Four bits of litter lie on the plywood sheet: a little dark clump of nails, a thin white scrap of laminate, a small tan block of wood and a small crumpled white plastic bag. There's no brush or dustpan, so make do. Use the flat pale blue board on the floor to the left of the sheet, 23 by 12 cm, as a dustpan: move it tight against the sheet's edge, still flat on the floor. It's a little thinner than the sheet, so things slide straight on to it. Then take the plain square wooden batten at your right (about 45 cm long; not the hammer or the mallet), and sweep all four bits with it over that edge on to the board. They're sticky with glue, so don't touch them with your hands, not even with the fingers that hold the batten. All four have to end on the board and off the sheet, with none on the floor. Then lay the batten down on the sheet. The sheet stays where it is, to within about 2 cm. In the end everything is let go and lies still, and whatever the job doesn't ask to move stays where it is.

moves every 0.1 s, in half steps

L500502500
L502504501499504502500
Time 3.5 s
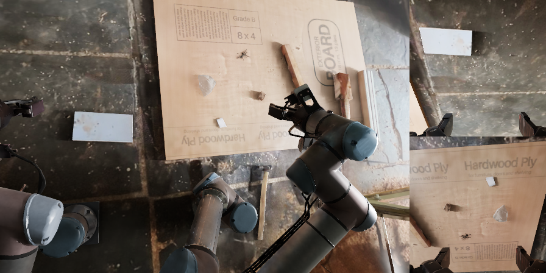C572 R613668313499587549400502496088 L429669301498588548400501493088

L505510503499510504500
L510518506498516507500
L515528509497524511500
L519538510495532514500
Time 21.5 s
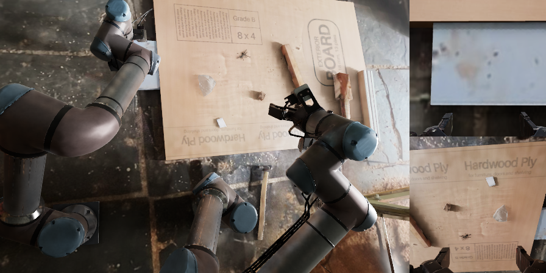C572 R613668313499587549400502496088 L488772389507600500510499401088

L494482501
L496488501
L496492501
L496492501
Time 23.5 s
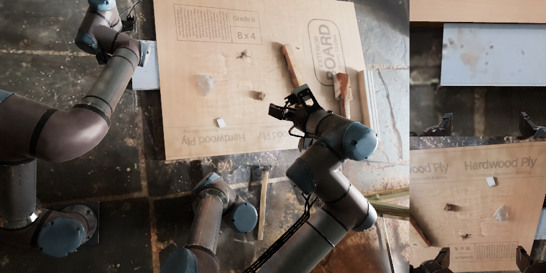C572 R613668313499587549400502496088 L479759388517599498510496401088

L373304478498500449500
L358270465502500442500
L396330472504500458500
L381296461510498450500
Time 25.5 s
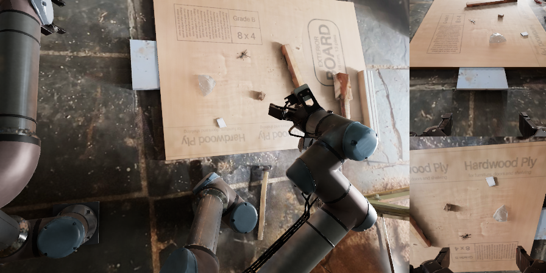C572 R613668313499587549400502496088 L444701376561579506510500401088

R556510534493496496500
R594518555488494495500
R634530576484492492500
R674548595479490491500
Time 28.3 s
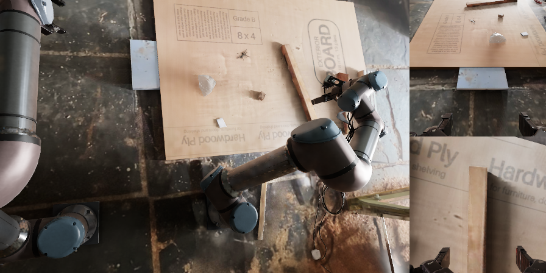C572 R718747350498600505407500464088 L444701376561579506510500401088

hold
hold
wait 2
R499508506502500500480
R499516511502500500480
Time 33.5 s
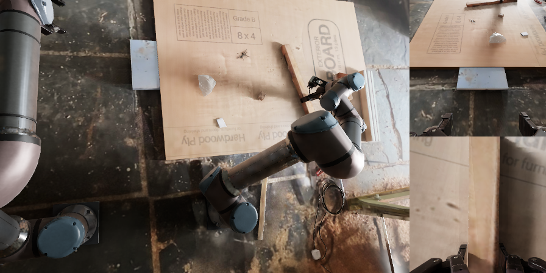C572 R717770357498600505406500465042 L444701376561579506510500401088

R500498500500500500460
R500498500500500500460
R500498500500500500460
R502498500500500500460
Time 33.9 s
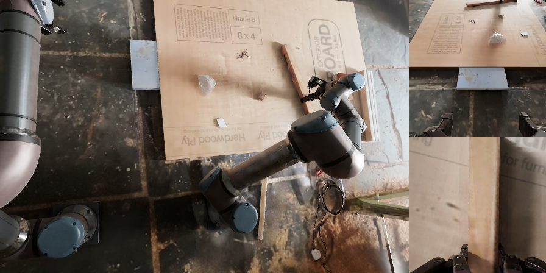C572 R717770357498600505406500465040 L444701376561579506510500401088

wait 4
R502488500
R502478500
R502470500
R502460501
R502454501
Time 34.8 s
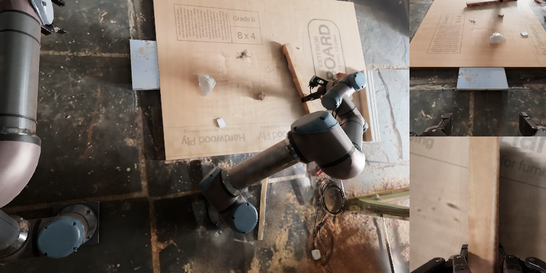C572 R717767357498600504406499465040 L444701376561579506510500401088

R502454501
R502454501
R502454501
R502454501
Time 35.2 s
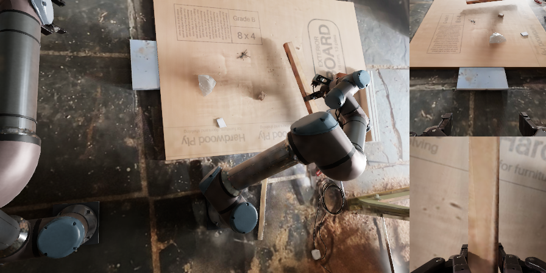C572 R717763357498600504406499465040 L444701376561579506510500401088

R502454501
R502462501
R502472501
R500480502
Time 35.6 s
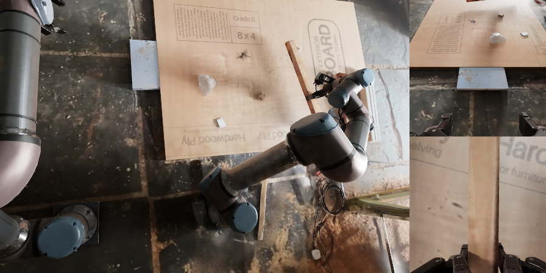C572 R717759357498600504406499465040 L444701376561579506510500401088

R500488502
R500490502
R502492501
R502492501
R502492501
R502494501
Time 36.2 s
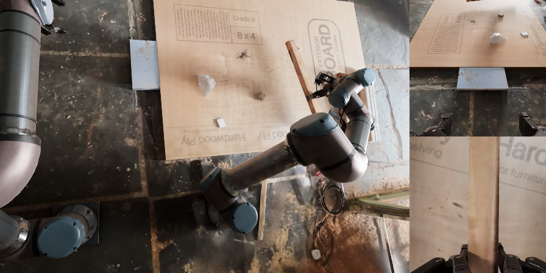C572 R717758357498600505406499465040 L444701376561579506510500401088

R500494502
R500496500
hold
hold
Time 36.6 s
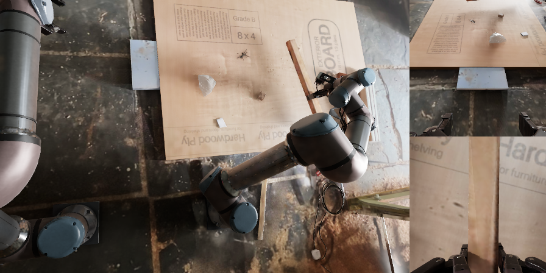C572 R717757357498600505406500465040 L444701376561579506510500401088

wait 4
R496500501
R486496503500502500490
R469492508500506500490
R446486513500510500490
R420480518498516500490
R396476520498520500490
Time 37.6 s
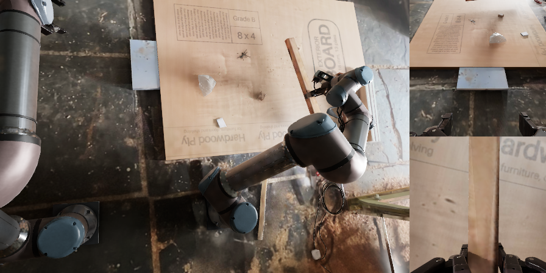C572 R712756359498600505405500468040 L444701376561579506510500401088

R373470519498526500490
R350468516498530500490
R330464513498534500490
R312464507498538500490
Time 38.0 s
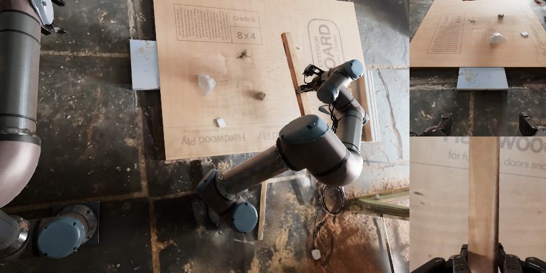C572 R695752361499600504402499480040 L444701376561579506510500401088

R296462499498540500490
R283464488498544500490
R272464476498546500490
R262468464498548499490
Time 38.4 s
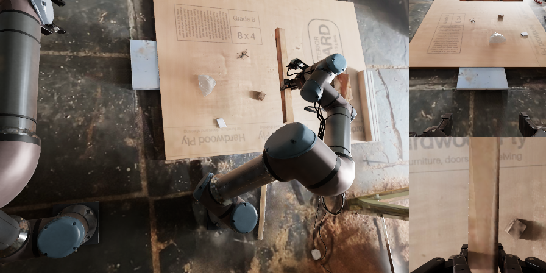C572 R669747360499600504400499498040 L444701376561579506510500401088

R259472448498550499490
R255476435498552499490
R258480420498554499490
R260486405498556499490
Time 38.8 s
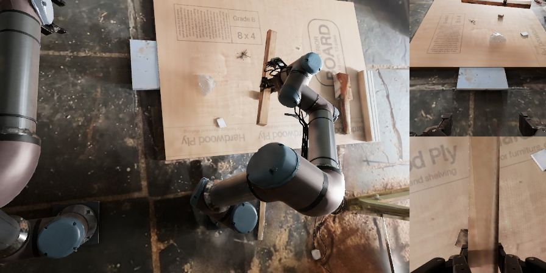C572 R640744353500600503402500519040 L444701376561579506510500401088

R267492391500556498490
R276498376500556498490
R288504365500556498490
R300510356500556498490
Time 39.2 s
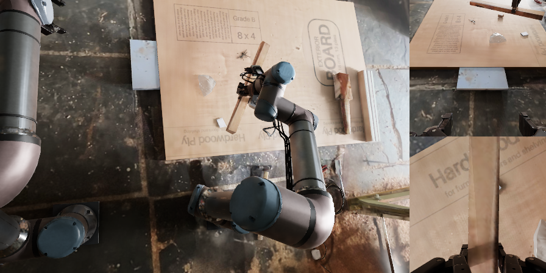C572 R612743339502600502409501542040 L444701376561579506510500401088

R314516348500554498490
R329522342502554500490
R345528340502552500490
R362532340502550500490
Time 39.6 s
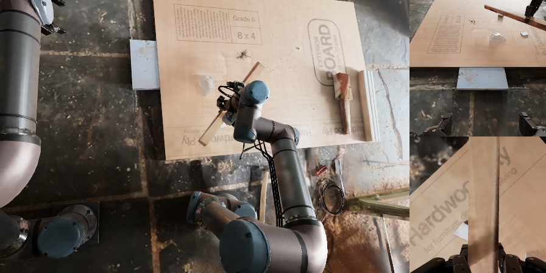C572 R591746320503600502421501561040 L444701376561579506510500401088

R377534343501548498490
R392536347501546498490
R406538354501542498490
R421538363502540500490
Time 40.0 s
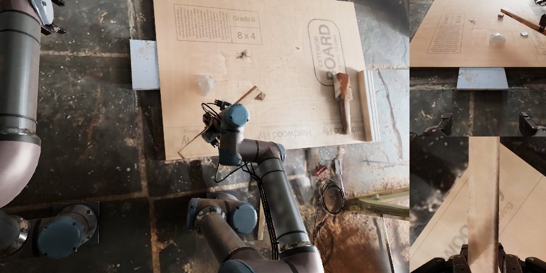C572 R577750302504600502434501575040 L444701376561579506510500401088

R434538374502536500490
R448536387502532500490
R457534401502528500490
R467528417502524500490
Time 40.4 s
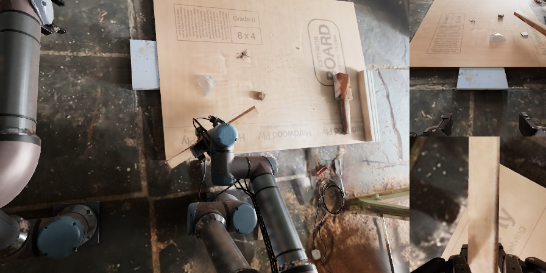C572 R570754288504600503446500584040 L444701376561579506510500401088

R476524436500518500490
R483516455500512500490
R489512472500508500490
R494506483
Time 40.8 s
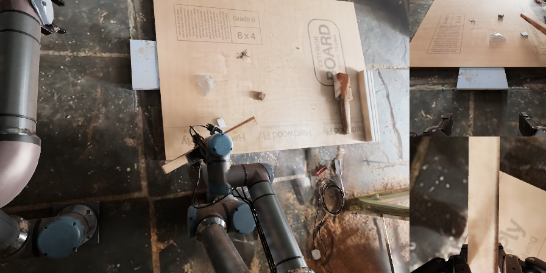C572 R567756282504600503451500587040 L444701376561579506510500401088

R496504491
R499502496
hold
hold
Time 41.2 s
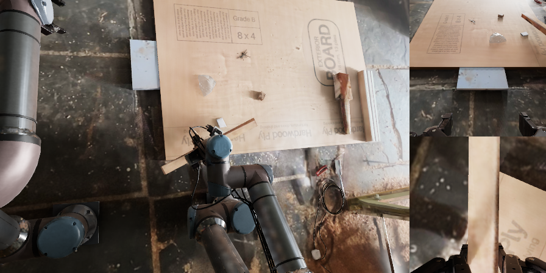C572 R567757281504600503452500588040 L444701376561579506510500401088

hold
R500512500
R500522500
R500534498
R500542498
R500546498499500502490
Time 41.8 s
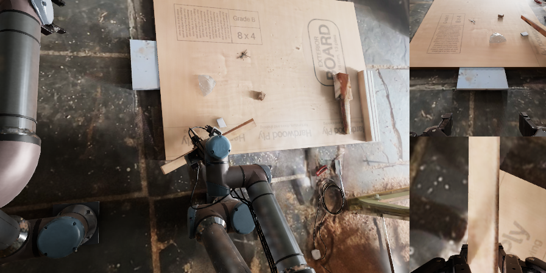C572 R567760281504600503452500588040 L444701376561579506510500401088

R500546498
R500544500
R498540500
R499534502497500503490
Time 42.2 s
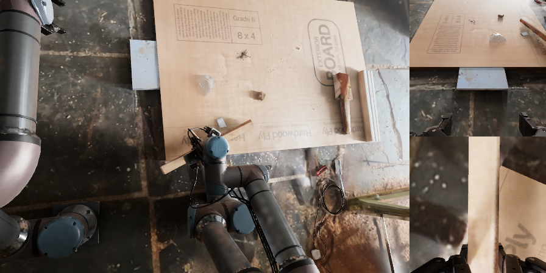C572 R567765281504600503452500588040 L444701376561579506510500401088

R497530503
R493522512497496503490
R487514522499492502490
R483508531498490500490
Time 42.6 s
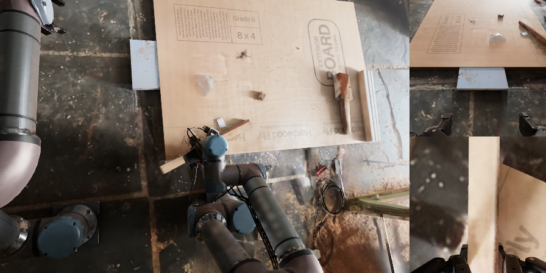C572 R567768282503600501451500587040 L444701376561579506510500401088

R479504538500486500490
R477502541500486500490
R478500543500484500490
R476500543500484500490
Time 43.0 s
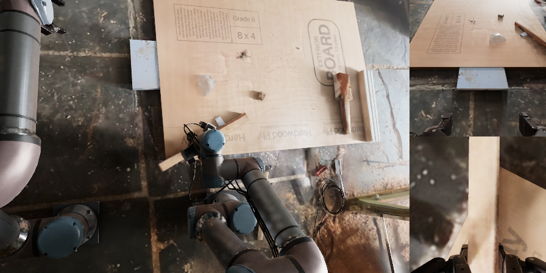C572 R564768286503600501446500584040 L444701376561579506510500401088

R476500543500484502490
R475500541500484502490
R475500541499484502490
R473500540498484500490
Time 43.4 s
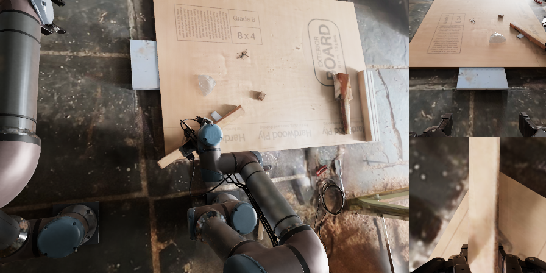C572 R561768291502600502440500580040 L444701376561579506510500401088

R473500540498482500490
R472500538498482500490
R474500535500482500490
R474500535500482500490
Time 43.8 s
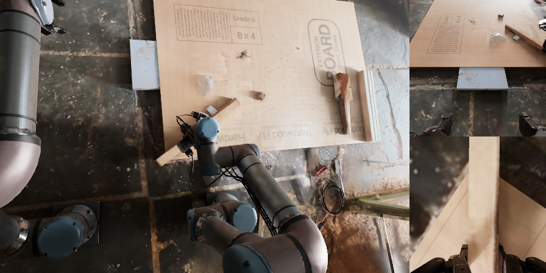C572 R558768296502600501435500576040 L444701376561579506510500401088

R471500534500482500490
R471500534500480502490
R471500534499480502490
R471500534499480502490
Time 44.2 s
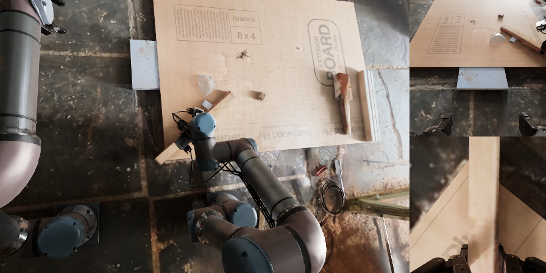C572 R555768300501600502429500570040 L444701376561579506510500401088

R471500532498480500490
R472500529498480500490
R472500529498480500490
R472502528500478500490
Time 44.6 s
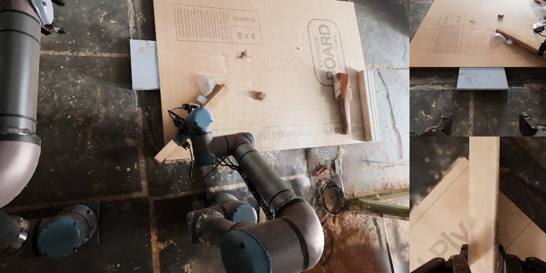C572 R552768303501600501423500564040 L444701376561579506510500401088

R472502528500478500490
R469502526500478500490
R469500526500478500490
R469500526498478500490
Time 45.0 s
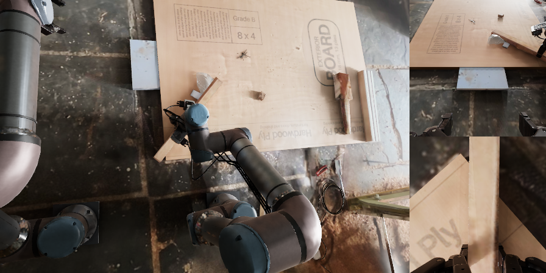C572 R549768307501600501418500557040 L444701376561579506510500401088

R471500524498478500490
R470500522498476500490
R470500522498476500490
R470500520498476500490
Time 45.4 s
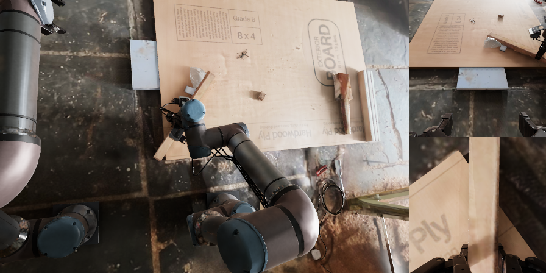C572 R545768309501600501413500549040 L444701376561579506510500401088

R472502519498476500490
R472502519498476500490
R471502517500474500490
R471502517500474502490
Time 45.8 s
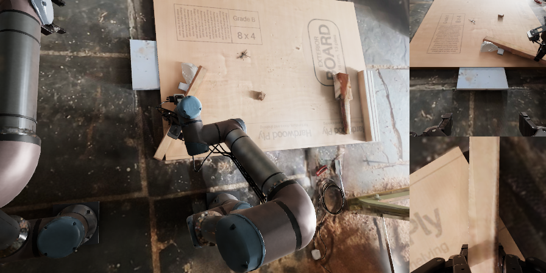C572 R542768312501600501408500540040 L444701376561579506510500401088

R471500515500474502490
R471500515498474500490
R471500515498474500490
R470500513498474500490
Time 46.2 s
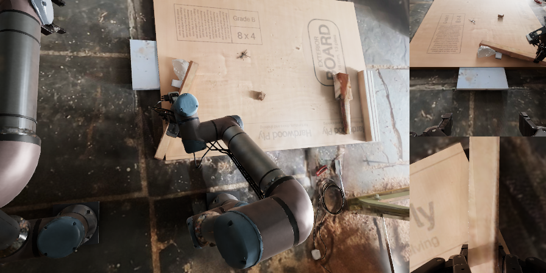C572 R539768313500600501405500530040 L444701376561579506510500401088

R470502513498472500490
R472502511498472500490
R472502511498472500490
R472502511498472500490
